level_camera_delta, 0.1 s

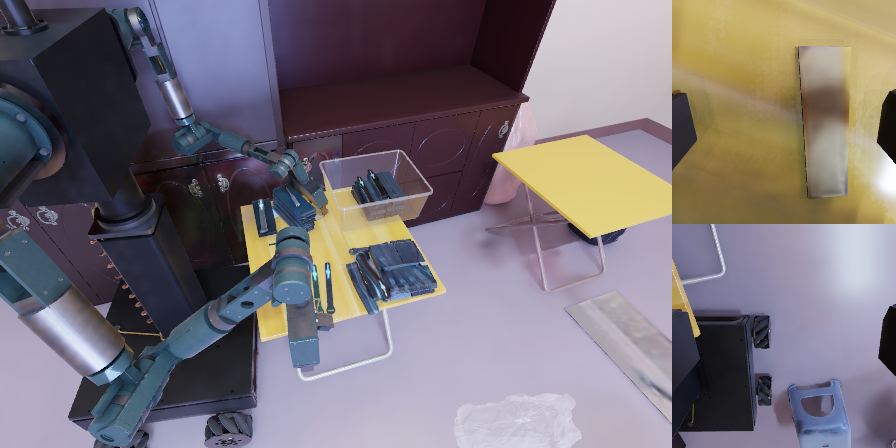R -58 625 318, 0 100 -1, 16 -1 -99, 80. L -67 884 1023, 27 94 22, 60 1 -80, 80. Camera 920, 0 69 72, 100 0 0

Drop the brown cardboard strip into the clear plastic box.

R500500500500500500500 L504510501500499500499
